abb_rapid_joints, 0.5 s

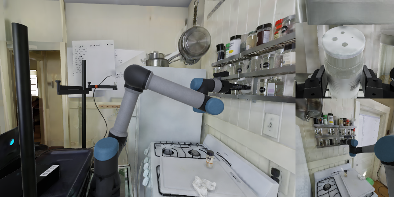R joints -196 -74 92 -198 -84 -1, 754 -43 542, 99 -16 -2, -16 -99 1, 40. Camera 66 -604 512, 21 97 -8, 98 -21 5
MoveAbsJ [-195.5,-73.7,92.4,-197.5,-83.9,-0.5], vmax, fine, tool0;
g_MoveTo 39.6;

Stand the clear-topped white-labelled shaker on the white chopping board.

MoveAbsJ [-195.7,-72.8,94.7,-209.5,-83.8,0.4], vmax, fine, tool0;
g_MoveTo 0.0;
